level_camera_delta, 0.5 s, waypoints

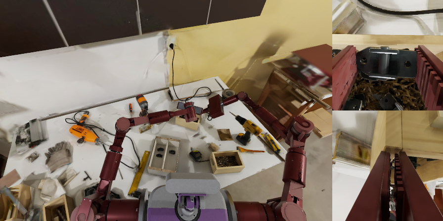R 260 933 763, -74 67 8, -12 0 -99, 2. L 178 913 761, 20 82 54, 94 0 -34, 40. Camera 1037, 0 77 64, 100 0 0

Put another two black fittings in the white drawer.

R501502499501499498501 L493483478499500500460
